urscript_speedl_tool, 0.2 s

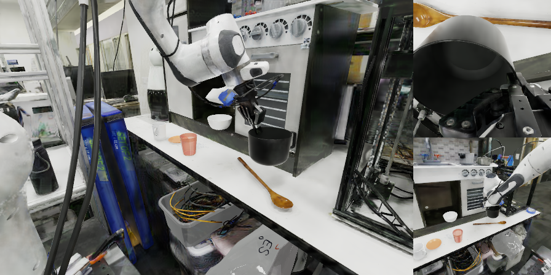R 161 217 635, 37 93 5, -34 8 94, 4. Camera 384, -1 35 94, 100 3 0

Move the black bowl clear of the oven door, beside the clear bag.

speedl(in_tool([-0.105, -0.198, 0.121, -0.07, 0.00, -0.17]), a=5)
rq_move(254)
